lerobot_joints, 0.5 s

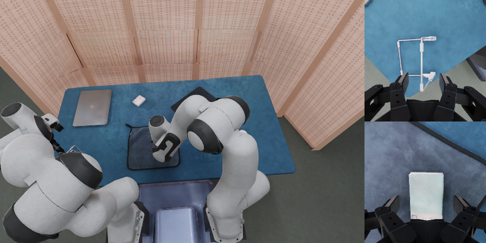R joints 23 19 16 -144 -16 161 70, 340 57 27, 0 0 -100, -88 -48 0, 85. L joints 27 -21 19 -148 8 128 33, 286 544 241, 0 0 -100, -62 -78 0, 51. Camera -183 -26 1176, 53 -3 -85, -6 -100 0
{"right_j1.pos": 23.0, "right_j2.pos": 18.5, "right_j3.pos": 16.0, "right_j4.pos": -144.1, "right_j5.pos": -15.7, "right_j6.pos": 161.2, "right_j7.pos": 69.9, "right_grip.pos": 100, "left_j1.pos": 26.9, "left_j2.pos": -20.9, "left_j3.pos": 18.9, "left_j4.pos": -148.4, "left_j5.pos": 8.5, "left_j6.pos": 128.2, "left_j7.pos": 32.9, "left_grip.pos": 60}

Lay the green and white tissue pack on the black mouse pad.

{"right_j1.pos": 23.6, "right_j2.pos": 19.3, "right_j3.pos": 15.2, "right_j4.pos": -143.8, "right_j5.pos": -16.1, "right_j6.pos": 161.6, "right_j7.pos": 70.2, "right_grip.pos": 49, "left_j1.pos": 26.9, "left_j2.pos": -20.9, "left_j3.pos": 18.9, "left_j4.pos": -148.4, "left_j5.pos": 8.5, "left_j6.pos": 128.2, "left_j7.pos": 32.9, "left_grip.pos": 60}
